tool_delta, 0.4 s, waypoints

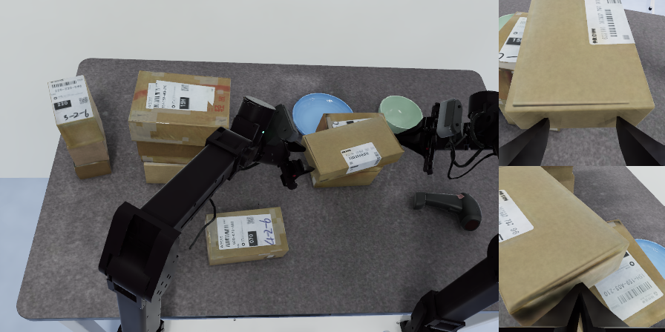R 406 664 525, -76 57 32, 31 -12 94, 0. L 198 684 467, 85 49 20, 25 -4 -97, 52. Camera 911, 9 84 54, 99 -11 0

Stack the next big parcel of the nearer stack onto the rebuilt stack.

R493534494500494513500 L538463531496505505499
